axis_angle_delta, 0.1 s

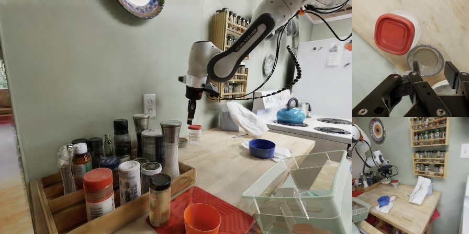R 604 201 138, 24 -8 -97, -66 72 -23, 41. Camera 51 773 310, 74 -65 -19, -66 -75 1

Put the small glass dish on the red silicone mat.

position: -0.1 2.2 -1.4; rotation: -0.93 -0.28 0.24 5.7; gripper: 2.6
